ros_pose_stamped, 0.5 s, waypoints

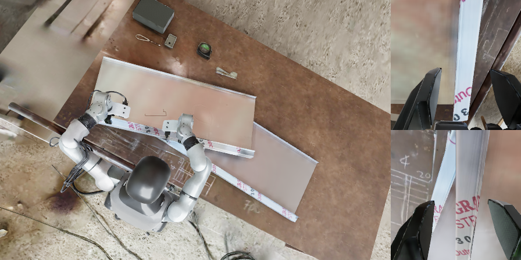R 299 -13 139, -12 -9 -99, 94 30 -14, 51. L 210 288 157, -7 -14 -99, -93 -34 12, 50. Camera 3 -3 1363, 28 -4 -96, 48 -86 17
right_pose: {position: {x: 0.2995, y: -0.0129, z: 0.1392}, orientation: {x: -0.587, y: -0.806, z: 0.070, w: 0.021}}
right_gripper: {position: 0.0509}
left_pose: {position: {x: 0.2097, y: 0.2884, z: 0.1573}, orientation: {x: 0.817, y: -0.571, z: 0.012, w: 0.079}}
left_gripper: {position: 0.0500}

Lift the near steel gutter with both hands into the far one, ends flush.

right_pose: {position: {x: 0.3055, y: -0.0065, z: 0.1463}, orientation: {x: -0.581, y: -0.811, z: 0.070, w: 0.004}}
right_gripper: {position: 0.0497}
left_pose: {position: {x: 0.2107, y: 0.2882, z: 0.1583}, orientation: {x: 0.810, y: -0.581, z: 0.003, w: 0.079}}
left_gripper: {position: 0.0496}
